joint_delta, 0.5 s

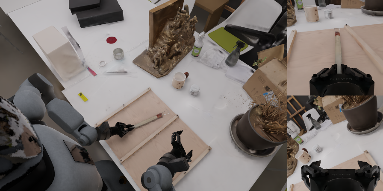R joints -4 28 -65 131 106 23 57, 488 -146 227, 83 15 -54, -14 -88 -46, 101. L joints 60 -34 48 -115 -49 -10 -53, 364 138 17, 83 -19 -52, -22 -98 0, 12. Camera 165 -216 1054, 32 41 -85, 79 -62 0

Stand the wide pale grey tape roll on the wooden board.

R500500500500500500500501 L502499499503505497501524
